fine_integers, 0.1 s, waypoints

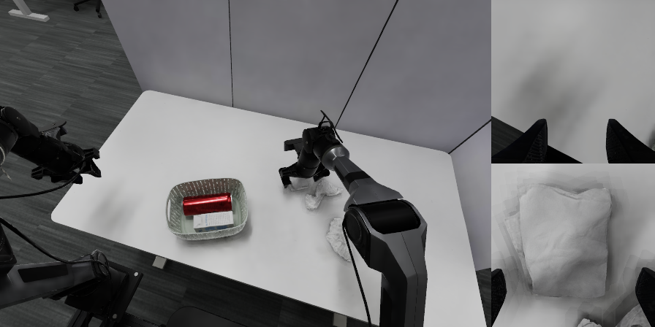R 429 -95 27, 3 2 -100, 50 -86 0, 93. L 202 432 170, 15 -7 -99, 58 -80 14, 41. Camera 25 -39 703, 52 16 -84, 29 -96 0
42938,-9533,2732,-30250,-8154,-531,9338,20160,43219,16970,28765,9372,1915,4095

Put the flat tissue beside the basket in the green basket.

42591,-9353,1686,-30266,-8231,-277,9242,20123,43235,16942,28811,9328,1889,4002
